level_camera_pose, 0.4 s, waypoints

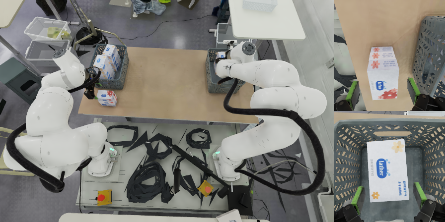R 387 945 794, -3 87 49, 100 0 6, 81. L -427 946 559, 17 99 -1, 9 0 100, 81. Camera 1069, 0 91 42, 100 0 0
R597736448497587549600500506081 L393736390517599499509500600081

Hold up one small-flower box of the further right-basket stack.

R597736448497587549600500506042 L396731390518598506508493599082
